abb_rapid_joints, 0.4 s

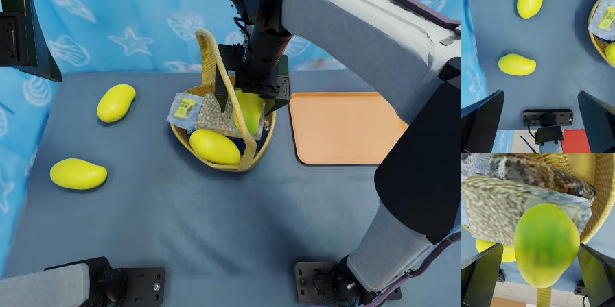R joints 25 112 98 -66 -6 28, 335 -39 131, 13 16 -98, -3 -98 -17, 87. L joints 10 85 109 -87 6 9, 275 265 312, 47 -2 -88, -1 -100 2, 87. Camera 50 1 558, 39 -2 -92, -3 -100 1
T_ROB_R: MoveAbsJ [24.7,111.7,98.5,-66.0,-5.7,27.6], vmax, fine, tool0;
T_ROB_R: g_MoveTo 87.0;
T_ROB_L: MoveAbsJ [10.0,85.3,109.3,-86.9,5.9,9.0], vmax, fine, tool0;
T_ROB_L: g_MoveTo 87.0;

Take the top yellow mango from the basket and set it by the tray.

T_ROB_R: MoveAbsJ [24.7,109.9,95.5,-63.3,-4.4,27.9], vmax, fine, tool0;
